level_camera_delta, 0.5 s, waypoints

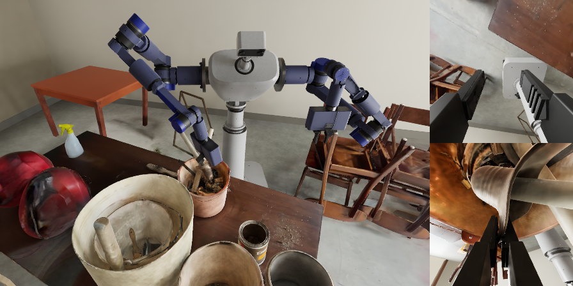R -14 647 784, 20 96 17, -57 -2 82, 3. L 444 546 816, 0 100 0, -100 0 -2, 35. Base. Camera 862, 0 56 83, 100 0 0

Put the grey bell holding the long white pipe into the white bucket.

R454418448501471507497 L500500500500500500499 B500500500
